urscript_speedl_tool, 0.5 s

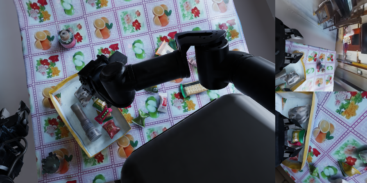R -130 845 139, -1 96 -28, 79 -16 -59, 57. L -389 713 88, -29 67 69, 92 0 39, 51. Camera 890, 0 98 20, 100 0 0

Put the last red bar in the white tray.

speedl(in_tool([0.072, 0.045, -0.100, -0.09, 0.10, -0.92]), a=5) # right
rq_move(118) # right
speedl(in_tool([0.000, 0.000, 0.000, 0.00, 0.00, 0.00]), a=5) # left
rq_move(133) # left
